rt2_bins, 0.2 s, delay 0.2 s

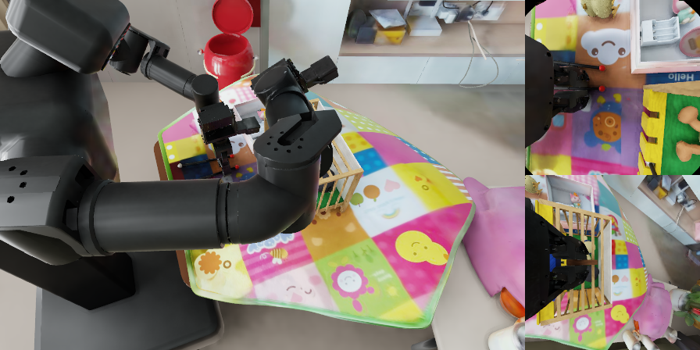R 521 22 253, 49 -1 -87, -3 -100 0, 12. L 284 156 17, 0 -1 -100, 3 -100 0, 8. Camera 189 -481 915, 19 53 -83, 94 -34 0

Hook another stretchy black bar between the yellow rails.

0 128 128 128 128 128 128 255 127 128 138 129 128 128 255
